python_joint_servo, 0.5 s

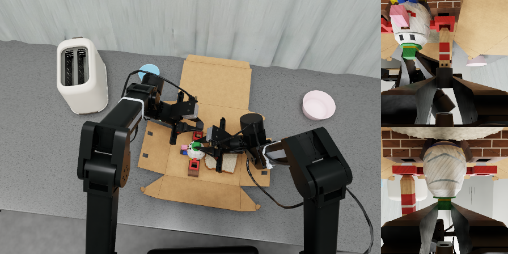R joints 17 128 55 34 -58 -37, 368 16 100, 13 93 -34, -99 14 0, 18. L joints -12 135 99 -46 59 85, 418 15 138, -13 -85 -51, 99 -16 2, 24. Camera 60 52 956, 40 -2 -92, -2 -100 1
right.servo_j([0.297, 2.231, 0.961, 0.601, -1.010, -0.638])
right.gripper.move(0.018)
left.servo_j([-0.213, 2.361, 1.725, -0.798, 1.024, 1.476])
left.gripper.move(0.024)

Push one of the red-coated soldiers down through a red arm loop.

right.servo_j([0.297, 2.231, 0.960, 0.598, -1.009, -0.637])
right.gripper.move(0.000)
left.servo_j([-0.211, 2.383, 1.710, -0.761, 1.025, 1.480])
left.gripper.move(0.000)
